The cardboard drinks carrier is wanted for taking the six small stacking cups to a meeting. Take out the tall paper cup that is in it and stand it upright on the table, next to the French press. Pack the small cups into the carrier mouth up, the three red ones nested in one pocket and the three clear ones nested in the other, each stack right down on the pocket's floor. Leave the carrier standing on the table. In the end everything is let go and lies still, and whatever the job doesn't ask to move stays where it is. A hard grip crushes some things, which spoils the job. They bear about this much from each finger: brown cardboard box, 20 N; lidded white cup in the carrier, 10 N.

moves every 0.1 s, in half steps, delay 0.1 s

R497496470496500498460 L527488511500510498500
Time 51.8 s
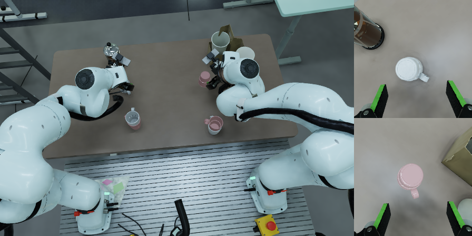C566 R539759416477586546570481569088e599648299 L432756410513586550590511457090e395648282

R494490441494500495460 L552476519498520496500
R492482421493500493460 L570470527497526494500
R497486445494500495460 L542480520496516496500
R497492451494500495460 L540482518498516496500
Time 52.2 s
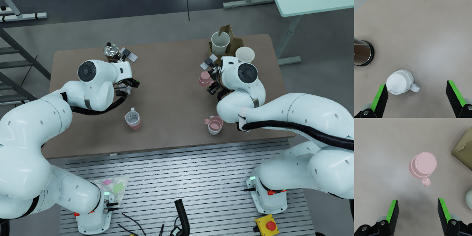C566 R538757406480588543569482570060e602650289 L442752413521586547584509446090e394648286

R493494443494500495470 L550478519498522496500
R489488423492500495481 L570472525497524492500
R495486445494502497491 L544482520498516496500
R497490451494502495500 L542486520500516496500
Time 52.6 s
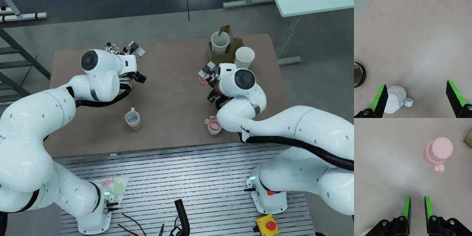C566 R537755394483591539569483571025e607652280 L452747417530585542575506434090e395649291

R493492443493500493500 L552484519501520494500
R489486423493500493500 L572478527499522490500
R495486445 L548486523499514492500
R499494450494500497500 L544490520503512492500
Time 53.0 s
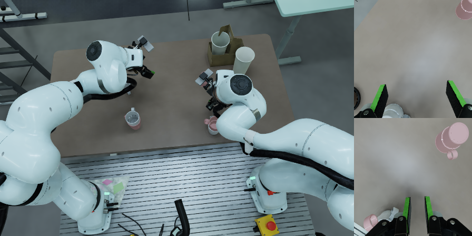C566 R535753382487593535568483571025e612656271 L463744421539584538566503425090e399649296

R493494443492500495500 L554488521505514490500
R489486423490500495500 L574488527505514488500
R493486447 L550494523503510492500
R498494460494500495500 L544494520505506490500
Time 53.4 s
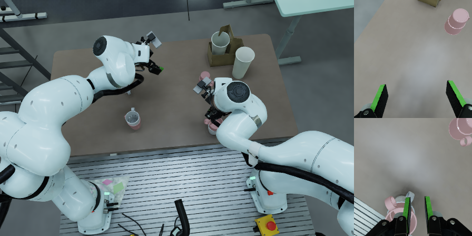C566 R534751370489595530568485572025e618660266 L474742425547580536560501420090e404651302

R497496464494500495500 L554490521505506488500
R493490449493500493500 L574492527507508487500
R493490463 L552498523507506491500
R498496476494500495500 L546496523507504489500
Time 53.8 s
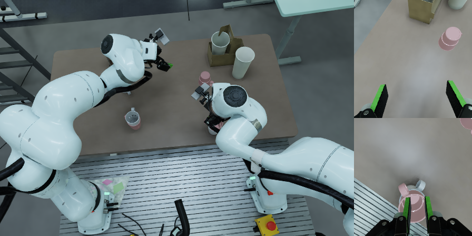C566 R533750362493596526567485573025e621662263 L486741429555575537556500417090e410653306

R498498482492500495500 L554494521507502487500
R496494476490500495500 L576494529509502485500
R494494483494500497500 L552500525507502491500
R497498486494500495500 L546496523507500489500
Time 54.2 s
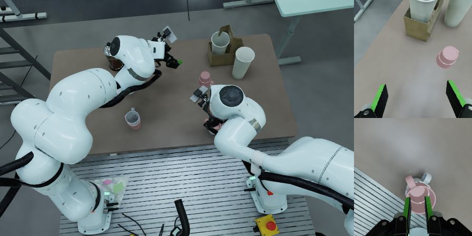C566 R533749358496598522566487574025e621662264 L497741434561569539554500416090e416656311

R497500486492500495500 L552492523509500485500
R496496482491500493500 L574498527512500483500
R495496487494500495500 L552504523507500489500
R497498490494500495500 L546496525507500489500
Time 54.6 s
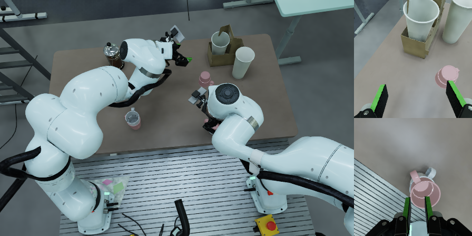C566 R533749355499599517566488574025e620661265 L509741438567560543554500416090e421659316

R497500492494500495500 L548490523509500487500
R497498490492500495500 L560498524509500487500
R497496494494500497500 L550504521507498491500
R498498496 L525496514505500492500
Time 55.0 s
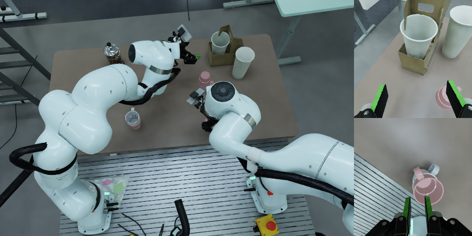C566 R533748353502599513565489575025e619660267 L519741442572553545554500416090e426664321

R498500498496500498500 L521492510505500492500
R498500496494500497500 L521496510505500492500
R498500498494500497500 L525498512507500493500
R498498500 L521500510505500492500
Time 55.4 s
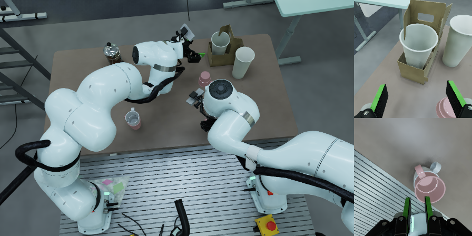C566 R533748353504599510566490575025e618659268 L523740444574548547554500416090e428666323

R500500498498500498500 L515496508505500492500
R498498498496500498500 L515496508505500494500
L516498506503500494500
R498500500496500498500 L518498506503500494500
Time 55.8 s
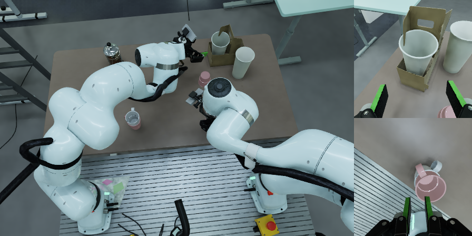C566 R533748352505600508565491575025e617658269 L526740446576543548554500416090e430668325

L512496505
L506496505
hold
hold
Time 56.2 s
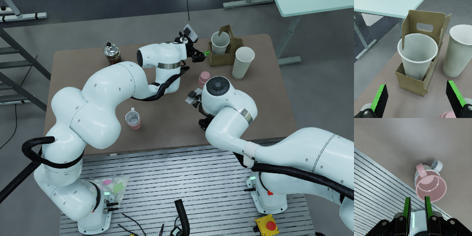C566 R533748352506600507565491575025e616657270 L528740446577541549554500416090e431670327

hold
R500522502 L521518510505500494500
R500546502 L542538518507500491500
R500554504 L550546523507498489500
R500538502 L550536527507498491500
R500520502 L549522529507498493500
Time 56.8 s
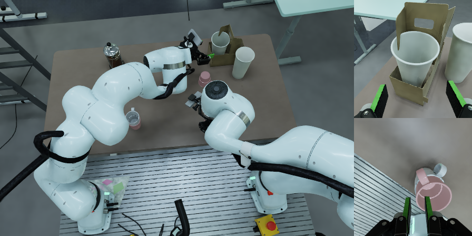C566 R533756353506600507565491575025e615656272 L536747449579535550554499416090e435676331

R500512500 L536520522504500496500
R498510500 L538520526
R498504500 L539510530
R498504500 L547514531
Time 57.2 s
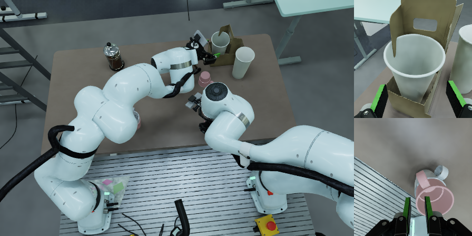C566 R533758353506600507565491575025e614656273 L544751454580531551554500416090e441685335

R500506500 L544520526
R500506500 L528508521
R500506500 L520502518
R498506500500500500474 L511502507500498498491
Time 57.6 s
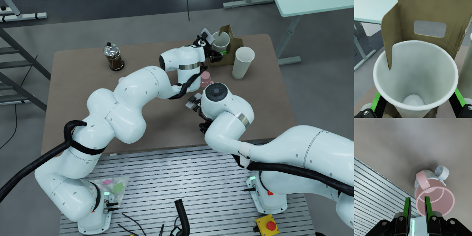C566 R533759353506600507565491575025e614656273 L551755459580531551554500416090e445695339

R498506500500500500474 L506498503500498498491
R498504500502500500477 L500476500500500500492
R500504500502500500487 L500458500
R502504500500500500495 L496448498
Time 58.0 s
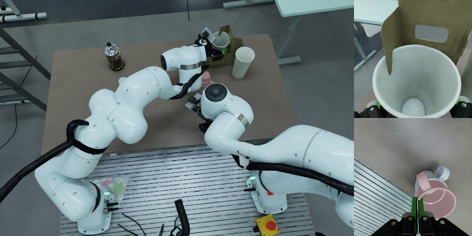C566 R533760353506600507565491576004e613655273 L552752460580531551554500416081e446696339

R502502500500502500495 L497452494
R502502500500500500495 L493448489
L491442489
L493434489
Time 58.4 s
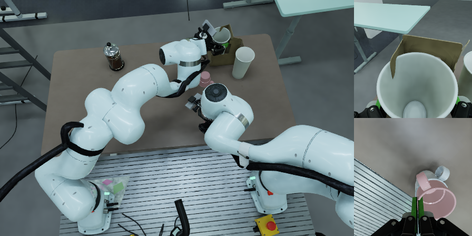C566 R533760353506600507565491575004e613655273 L551741459580531551554500416081e445691337

L497436494
L498448496
L498460498
L498466498
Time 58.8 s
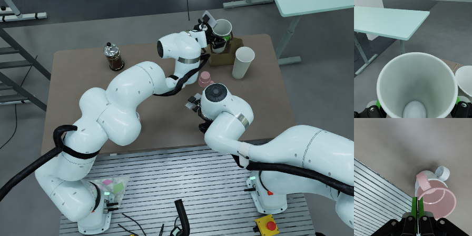C566 R533760353506600507565491575004e613655273 L551729458580531551554500416081e443685334

L500468498
L500474498
L500480498
L500482498
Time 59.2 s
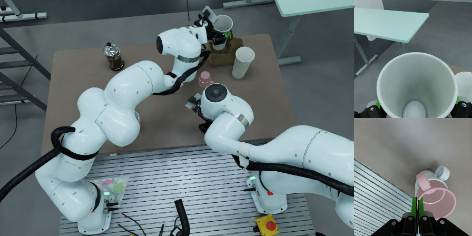C566 R533760353506600507565491576004e613655273 L551723458580531551554500416081e442684333

L500482498
L500484498
L500484500
L500484500
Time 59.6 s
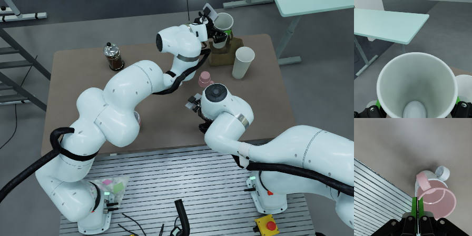C566 R533760353506600507565491576004e613655273 L551720458580531551554500416081e442683333

L500492498
hold
hold
hold
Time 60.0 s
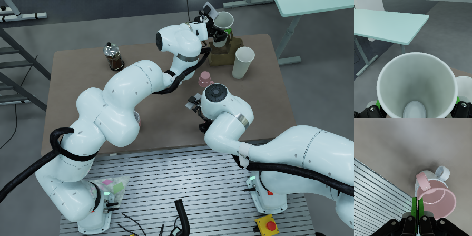C566 R533760353506600507565491576004e613655273 L551719458580531551554500416081e442682332

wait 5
L473500489
L444502479500502500500
L425500469500504500500
L454498475
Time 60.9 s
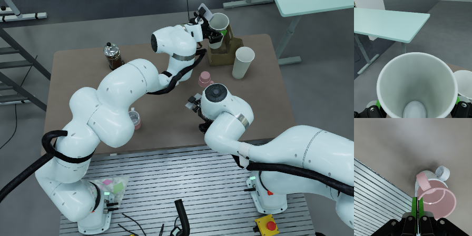C566 R533760353506600507565491576004e613655273 L543719456580531551554500416081e438677330

L460506478500504500500
L454508475
L429504469500506500500
L450494477
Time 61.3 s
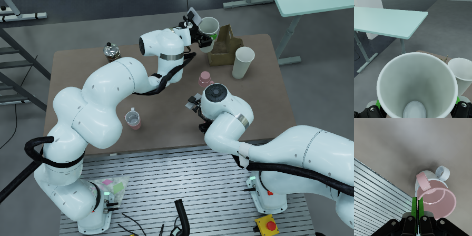C566 R533760353506600507565491576004e613655273 L533719451581532549552500415081e430669326

L458502478
L454508477502502500500
L433504469502504500500
L452496479
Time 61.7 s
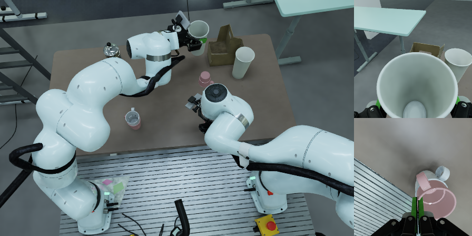C566 R533760353506600507565491576004e613655273 L522720447582531548550500414081e423662321

L458502480
L454506475500504500500
L431504469
L450496479
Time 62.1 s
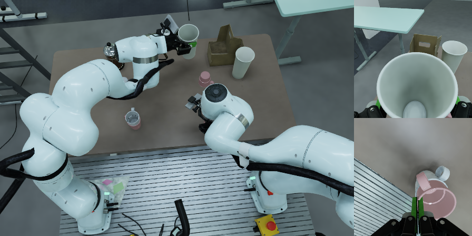C566 R533760353506600507565491576004e613655273 L511720442583531546549500413081e417658316

L460504482500504502500
L456508480
L428506475500506500500
L450500479
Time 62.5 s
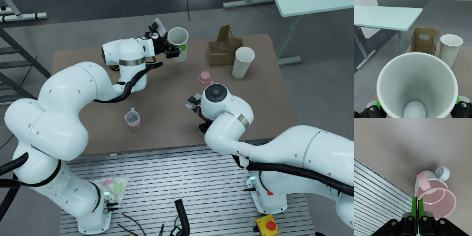C566 R533760353506600507565491576004e613655273 L500721438584531545547500412081e411654311

L457506484
L453510487502502502500
L429508481502504502500
L451502485
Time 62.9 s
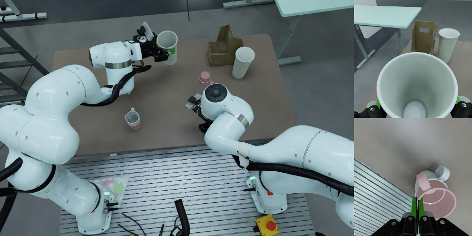C566 R533760353506600507565491576004e613655273 L488722435585531543546500411081e406652307

L457506488
L451512491500504500500
L427514487
L449506489
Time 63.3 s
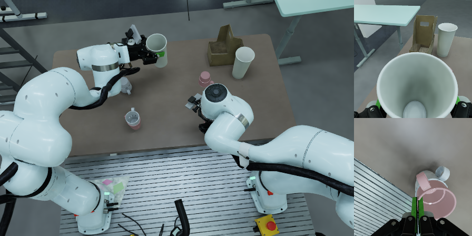C566 R533760353506600507565491576004e613655273 L477724433586531542544500410081e402651304

L461510492
L454512496500504502500
L426518497
L448508495
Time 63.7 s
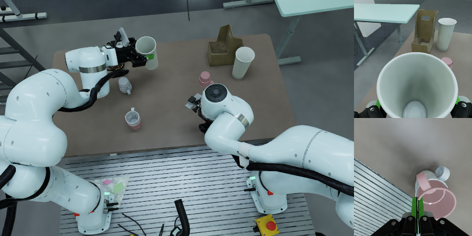C566 R533760353506600507565491576004e613655273 L466726432586531540543499410081e399650302

L458508496
L452514495500504502500
L426518497
L450510497
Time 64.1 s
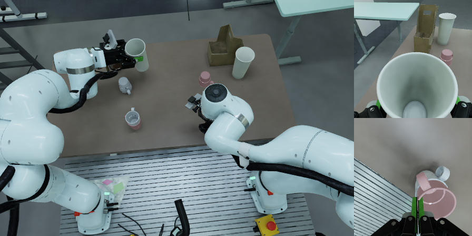C566 R533760353506600507565491576004e613655273 L454728431587531539542499409081e396650302

L460512500502504502500
L454516500
L426520501
L452510497500504500500
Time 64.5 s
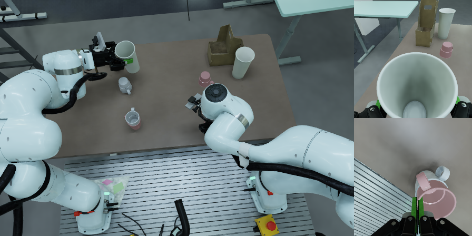C566 R533760353506600507565491576004e613655273 L443731431587531538540500408081e395651303

L460512498
L450516501500504500500
L424520501
L450512499
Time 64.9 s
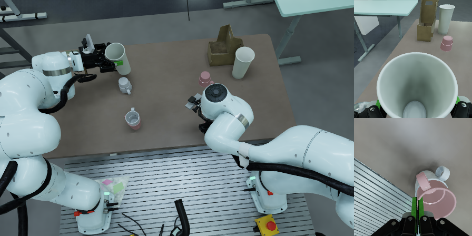C566 R533760353506600507565491576004e613655273 L431734430588530537539499408081e393651306

L460510500500504502500
L452514501
L424520501500504502500
L450512499
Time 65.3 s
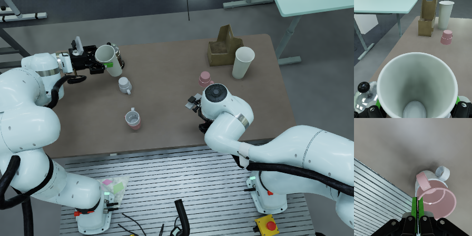C566 R533760353506600507565491576004e613655273 L420737430588531536538499407081e392652309

L462518500
L456526502500504502500
L448528499
L468532501
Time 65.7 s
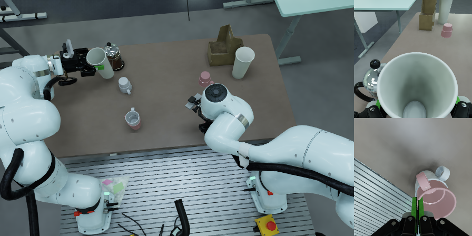C566 R533760353506600507565491576004e613655273 L409741429589531534536499407081e390654314

L490538503
L490544501
L490524503
L496516502
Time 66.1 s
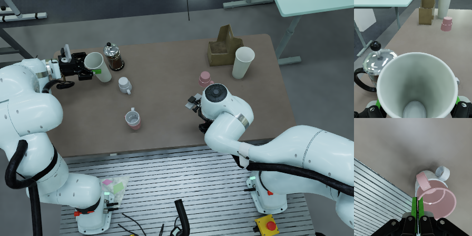C566 R533760353506600507565491576004e613655273 L406748429589531534536499407081e390657320

L502518504
L502526502
L502520502
L500516502
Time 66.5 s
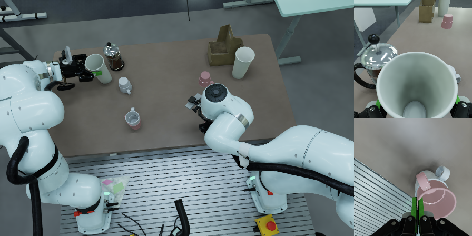C566 R533760353506600507565491576004e613655273 L406751429589531534536499407081e390658322

L500516502
L502518502
L502516502
L500510502
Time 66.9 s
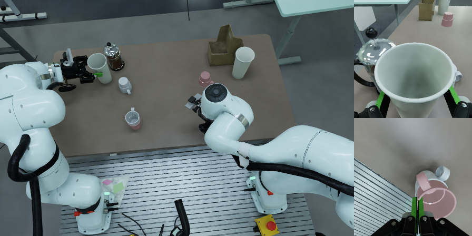C566 R533760353506600507565491576004e613655273 L406754429589531534536499407081e390659324

L500506502
hold
hold
hold
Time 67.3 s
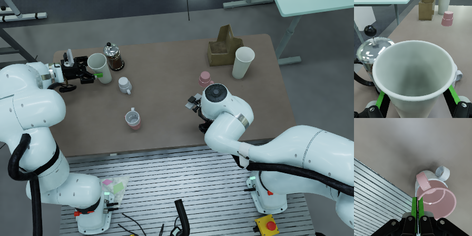C566 R533760353506600507565491576004e614655273 L406755429589531533535499406081e390659325

hold
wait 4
R500472502500502500495 L500500500500500500509
R500442504500504500495 L498500500500500500509
R497414506500506500495 L498498500500500500508
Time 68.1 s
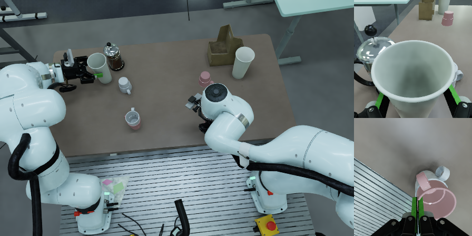C566 R533758353506600507566491575004e614656273 L406755430589531533535500406086e389659325

R498438502
R488458517500518500495
R479462534500534502495 L498498498
R472460545500538502495 L471490487
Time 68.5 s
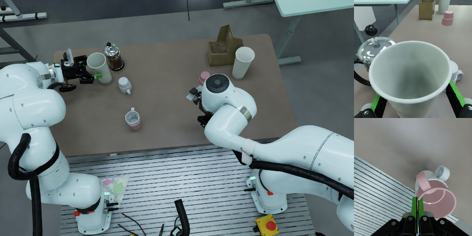C566 R532747355506600507573491567004e614656271 L405755430589531533535500406090e389659325

R474472540498536500495 L446480479
R484490521500522500495 L452480481
R482486522500522500495 L460482482
R479482530500532502495 L457486484
